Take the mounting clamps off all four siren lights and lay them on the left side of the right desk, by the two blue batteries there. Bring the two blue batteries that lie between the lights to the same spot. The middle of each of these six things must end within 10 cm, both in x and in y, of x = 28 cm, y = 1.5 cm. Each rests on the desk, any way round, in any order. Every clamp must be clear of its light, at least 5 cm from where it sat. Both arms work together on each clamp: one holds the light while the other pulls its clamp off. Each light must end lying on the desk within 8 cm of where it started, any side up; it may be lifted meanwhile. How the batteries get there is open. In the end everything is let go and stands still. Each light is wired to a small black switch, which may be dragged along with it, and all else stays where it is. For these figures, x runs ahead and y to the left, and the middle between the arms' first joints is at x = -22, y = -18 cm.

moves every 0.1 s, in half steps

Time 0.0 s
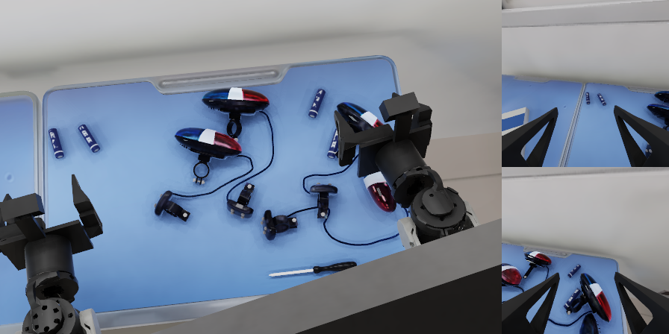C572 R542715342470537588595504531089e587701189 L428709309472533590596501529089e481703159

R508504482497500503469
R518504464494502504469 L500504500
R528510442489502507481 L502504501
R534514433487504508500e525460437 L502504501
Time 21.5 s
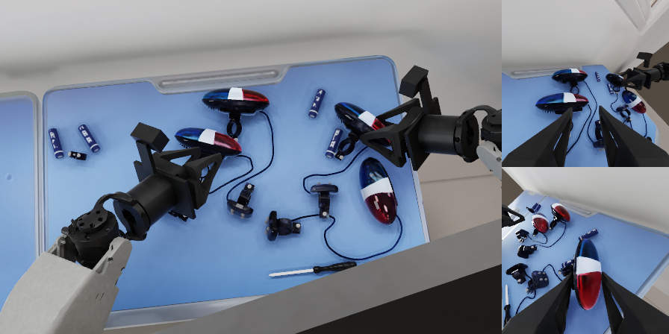C572 R547734340425560529558538572047e646683234 L487722326563538568576452456042e411693189

R465462497494504519490 L575496503495510482500
R459466495494504519490e484514497 L564498504497510484500
R460476493495502515490e487512502 L568498503497512484500
R463478498496502511490 L570498506495512484500
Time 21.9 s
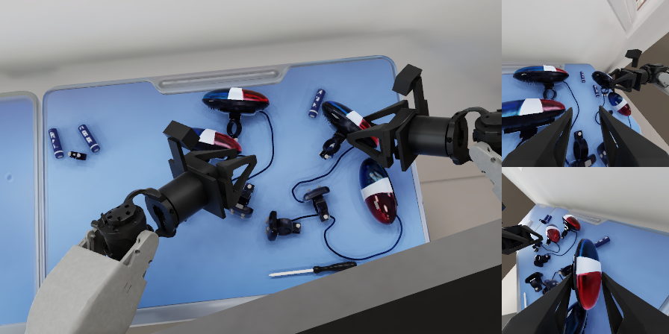C572 R541730338420553528555547569047e644685233 L500723326572533561567443452042e418698192

R469478505499502510490 L563498508496510486500
R480484504500502506490 L561496507496508486500
R491492501 L551500506498508487500e539520517
R498494499 L544502506497508489500
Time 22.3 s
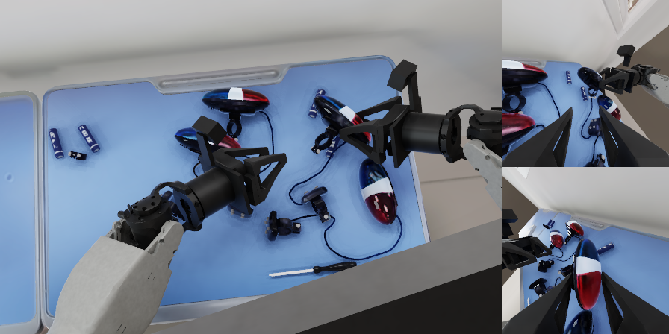C572 R538728339419551529555548568047e642686233 L511723326578527556558435450042e424702196

R498496499 L539502504499506491500
R498496499e510492508 L528500505498504493500
R498496499e511490510 L517498506
L512498508
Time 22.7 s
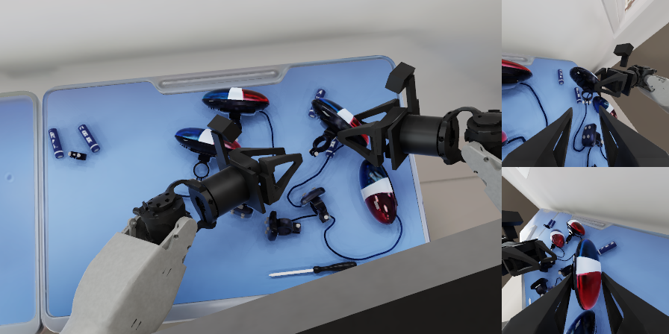C572 R537728338419551528555549568047e642686234 L516724326581524554554432450042e428703198

R501496504 L513500506501502498500
R501498504 L515500507
L515502507499502497500
L514500509
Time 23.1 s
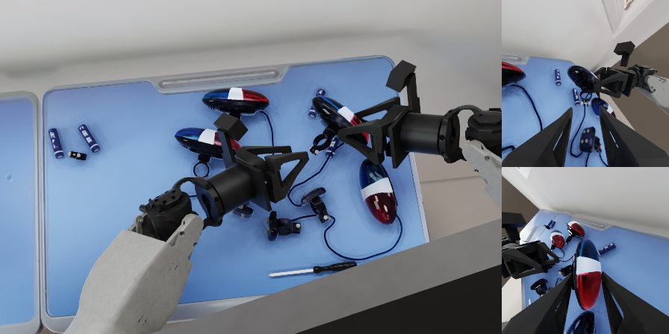C572 R537727338419550529554549568047e643686234 L519724327582523553552431450042e430704199

L514500509501502498500
L508498507
L503498505
L497498503
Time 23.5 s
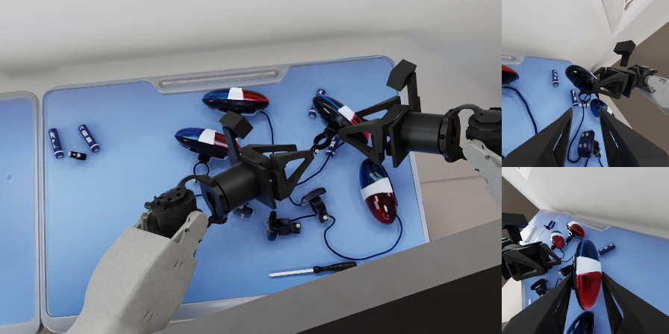C572 R537727339419550529555549568047e643686234 L521724328582523552551431449042e431705201

hold
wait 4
L512506508
L522510516502504501500
L538512525
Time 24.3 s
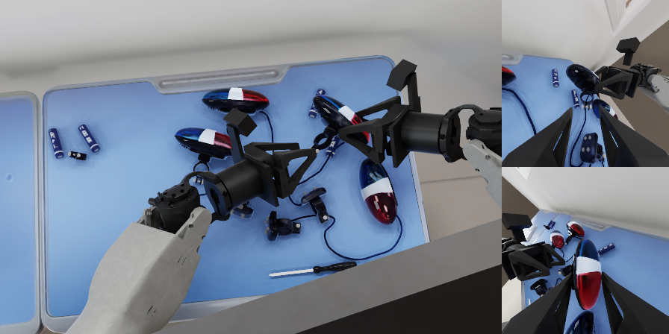C572 R538727339419550529555549568047e643685234 L523726329583523551551431449042e432705203

L546508532504504501500
L537504529
L529502520
L514500509500500500460
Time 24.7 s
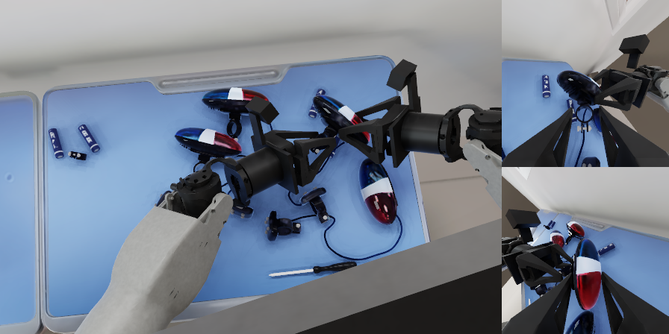C572 R538727339419550529555549568047e643685234 L530727334584523550550432447035e437706209

L503502503500500500460
L500500500500500500472
L501500498500500500476
L501500498500500500476
L501500498500500500476
L497502495
L494502492
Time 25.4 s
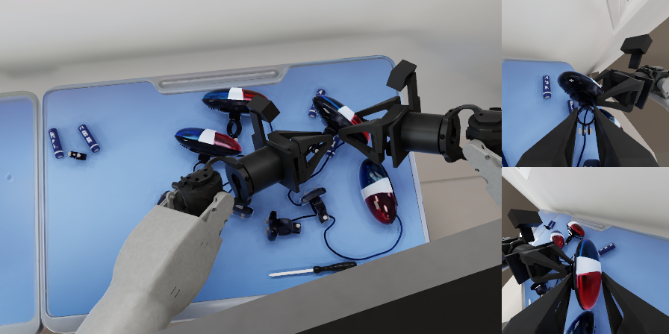C572 R537727339419550529554549568047e643686234 L530727334584523550550432447025e437706209

L487504487
L484504484
L483502480
R503500503 L482500479
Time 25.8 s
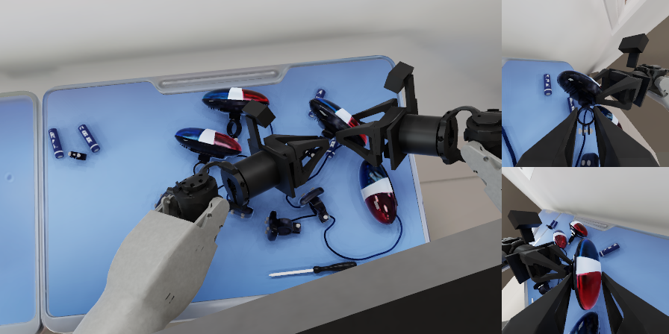C572 R537727338418550528554550568047e643686234 L528727332583523550551433446025e435706207

R504500506 L487502483
L490488486
R497500495 L491474489
R497498497 L494478492
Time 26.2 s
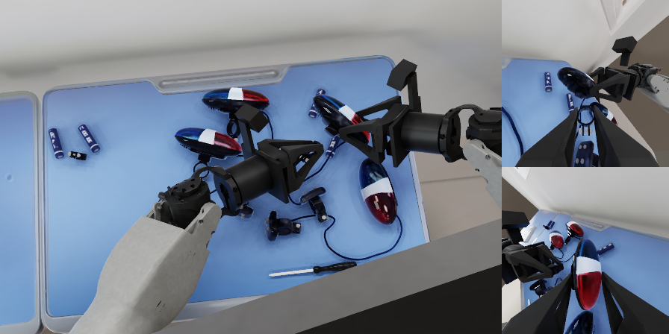C572 R538727339419551529555549568047e643685234 L526723330584522550550432446025e433705205

R497498497 L497492495
L499504497
L499506497
L499504497
L499504497
hold
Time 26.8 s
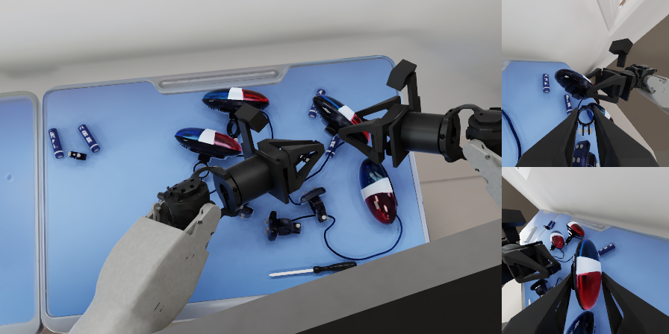C572 R537727339419550529555549568047e643685234 L526723329584522550550432446025e432705204

hold
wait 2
R510504503504502495490 L484494497499498504490
R518508504510502489490 L471490493499496508490
R527512507516502482490 L447486495499492515490
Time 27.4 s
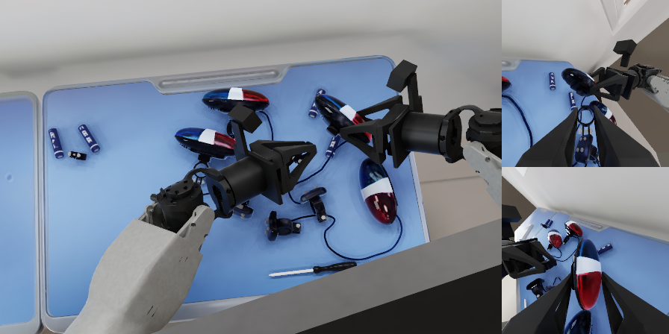C572 R539728339421553532557543570047e644685234 L522722329581527552554434448025e430704203

R535516509518504476490 L432484501499490521490
R533514509515504480490 L436486502500492519490
R531512508515504480490 L436490502500492519490
R533512509518504478490 L431496505498492520490
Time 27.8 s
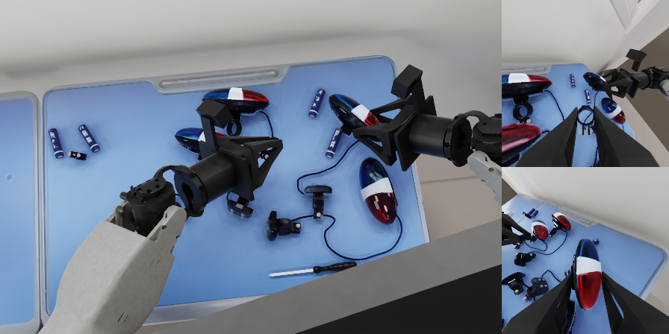C572 R545730341430560540564526572047e647681233 L508720330573538557566442453025e424701200

R531512508517504480490 L436496502498492518490
R526516504516502482490 L433498505500490519490
R525518506517502480490 L431500505500490519490
R522518505514502483490 L436502502498492518490
